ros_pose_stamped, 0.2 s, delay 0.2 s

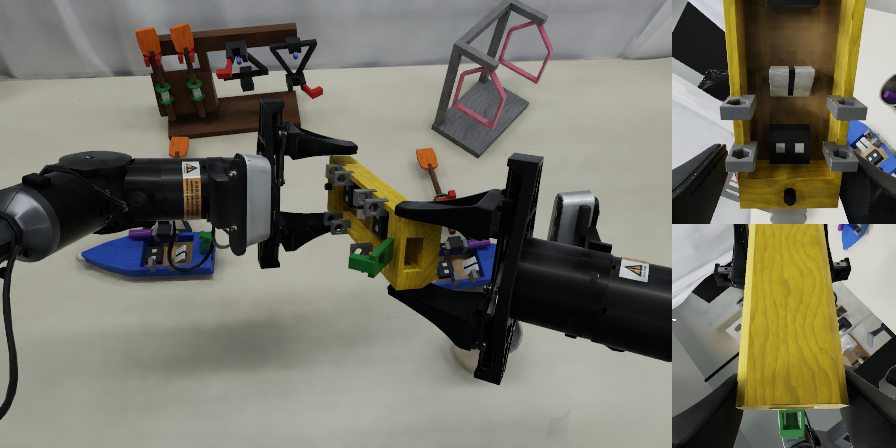R 181 -60 355, 41 87 -27, -62 5 -78, 58. L 305 -9 266, 18 -96 -21, -60 6 -80, 69. Camera -12 7 713, 52 -2 -85, -2 -100 2
right_pose: {position: {x: 0.1809, y: -0.0604, z: 0.3549}, orientation: {x: -0.686, y: 0.406, z: 0.054, w: 0.602}}
right_gripper: {position: 0.0580}
left_pose: {position: {x: 0.3047, y: -0.0095, z: 0.2664}, orientation: {x: 0.305, y: -0.716, z: 0.613, w: 0.134}}
left_gripper: {position: 0.0694}

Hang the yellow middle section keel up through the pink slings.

right_pose: {position: {x: 0.2057, y: -0.0654, z: 0.3451}, orientation: {x: -0.734, y: 0.408, z: 0.017, w: 0.542}}
right_gripper: {position: 0.0457}
left_pose: {position: {x: 0.2966, y: 0.0468, z: 0.2691}, orientation: {x: 0.371, y: -0.690, z: 0.613, w: 0.103}}
left_gripper: {position: 0.0705}
